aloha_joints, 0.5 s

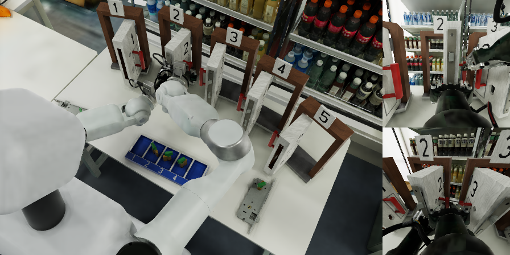R joints -153 -82 95 71 117 2 41, 748 99 166, 83 24 -50, 27 -96 0, 16. L joints 28 -64 21 -76 -46 -1 -32, 757 155 121, 99 -4 -14, -4 -100 0, 57. Camera -13 -343 1179, 44 25 -86, 50 -87 0
[0.484, -1.117, 0.366, -1.318, -0.809, -0.022, -0.555, 0.63, -2.669, -1.430, 1.662, 1.236, 2.038, 0.027, 0.716, 0.18]

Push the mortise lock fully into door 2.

[0.479, -1.122, 0.368, -1.305, -0.809, -0.024, -0.552, 0.63, -2.669, -1.430, 1.662, 1.235, 2.038, 0.027, 0.714, 0.11]
